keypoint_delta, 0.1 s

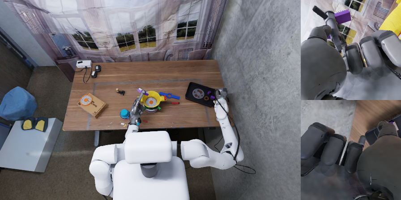R 578 1232 667, 50 86 11, -27 27 -93, 37, tips -53 -144 231, -50 -191 233, -17 -148 130, 6 -146 128, 25 -145 122. L -86 1076 570, 62 -52 58, 0 74 67, 17, tips -75 152 217, -76 177 217, -37 148 124, -17 150 123, 3 155 118. Camera 1335, -1 89 46, 100 1 0

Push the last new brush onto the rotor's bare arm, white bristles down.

R513515480506497501519489487t500500500i500500500m500500500r500500500 L500500500501488489500513511t500500500i500500500m500500500r500500500
